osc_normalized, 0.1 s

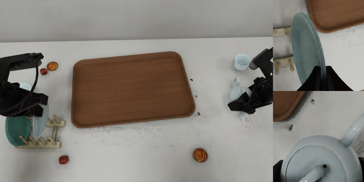R 369 -291 85, 25 46 -85, 65 -73 -20, 73. L 295 240 170, 18 -33 -93, -13 -94 31, 5. Camera 11 -3 672, 56 1 -83, -1 -100 -2

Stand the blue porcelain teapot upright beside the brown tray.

[0.000, 0.000, -0.002, 0.000, 0.000, 0.000, -0.34, 0.005, -0.010, 0.004, 0.007, -0.012, -0.008, 1.00]
